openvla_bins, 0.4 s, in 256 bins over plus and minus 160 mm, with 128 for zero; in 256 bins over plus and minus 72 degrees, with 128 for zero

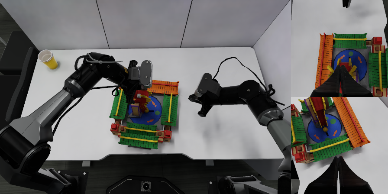R 176 5 706, -56 7 82, 44 -82 37, 0. L -7 -33 674, 51 24 83, -6 97 -24, 0. Camera 852, -2 -42 -91

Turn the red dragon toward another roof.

128 128 128 128 128 128 0 146 137 144 123 124 130 0
